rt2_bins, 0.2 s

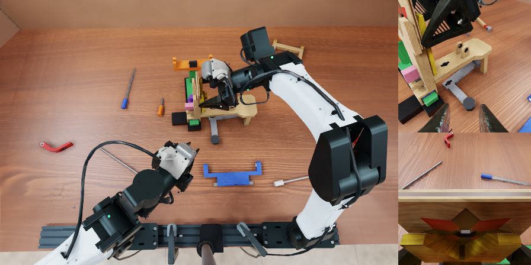R 374 19 180, -5 87 -50, 100 7 1, 69. L 213 48 190, 73 -58 -35, -63 -78 -2, 25. Camera 62 30 787, 31 0 -95, -1 -100 0

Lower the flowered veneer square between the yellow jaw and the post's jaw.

0 128 128 127 128 128 128 97 128 128 128 128 128 128 185
